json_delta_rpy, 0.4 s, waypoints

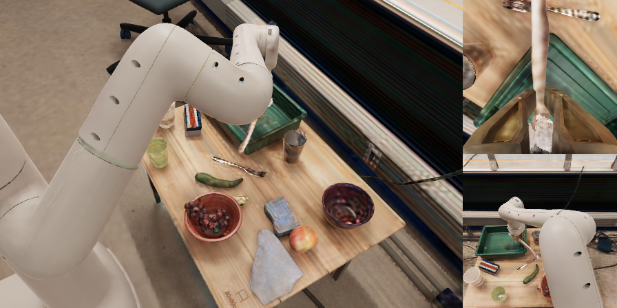R 673 94 141, 1 -1 -100, -66 75 -1, 19. Camera 168 -568 917, 35 55 -76, 85 -53 0

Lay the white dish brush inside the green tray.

{"arm": {"position": {"x": 5.9, "y": 92.0, "z": -13.0}, "rotation": {"roll": -0.4, "pitch": -0.3, "yaw": 26.8}, "grip": 0.00}}
